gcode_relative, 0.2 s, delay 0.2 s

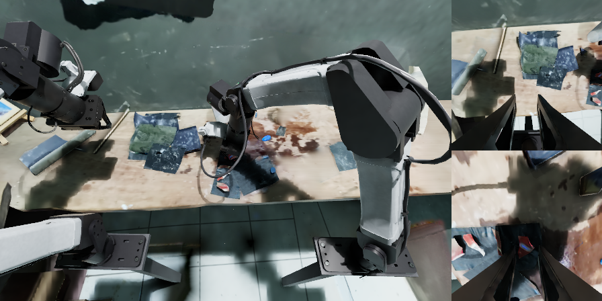R 282 -1 21, 2 16 -99, 98 -19 -1, 37. L 251 319 191, 40 -1 -91, -1 -100 1, 34. Camera -90 -9 559, 58 4 -81, 2 -100 -3

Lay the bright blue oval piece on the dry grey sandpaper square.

T1 G91 G1 X11.3 Y-18.0 Z18.2 A-1.6 B-0.9 C7.6 S36.1
T2 G91 G1 X0.0 Y0.0 Z0.0 A0.0 B0.0 C0.0 S34.7
